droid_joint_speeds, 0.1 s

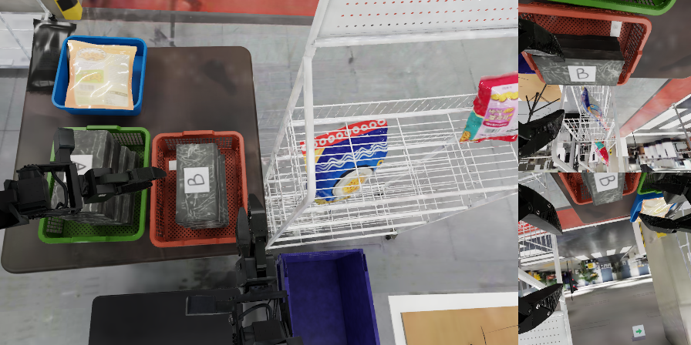R joints 54 -43 10 -140 52 32 -24, 336 -259 214, 99 6 -8, 9 -18 98, 80. L joints -31 34 -54 -92 122 32 23, 425 -62 86, 24 -79 -57, 2 -58 81, 78. Camera 171 -218 867, 32 -10 -94, -5 -99 9

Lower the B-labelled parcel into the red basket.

[0.00, 0.00, 0.00, 0.00, 0.00, 0.00, 0.00, 0.20, -0.03, 0.15, 0.19, -0.46, 0.38, -0.07, 0.48, 0.20]
